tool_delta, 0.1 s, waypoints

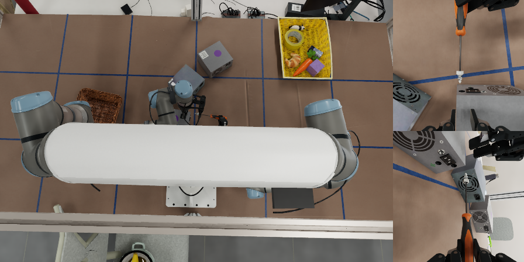R 143 1533 462, -12 43 89, 7 -90 44, 23. L -43 1509 497, 0 100 0, -17 0 -98, 27. Camera 1627, 1 97 25, 100 -1 0

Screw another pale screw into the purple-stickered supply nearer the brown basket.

R512475510517500505477 L448508511500500500501
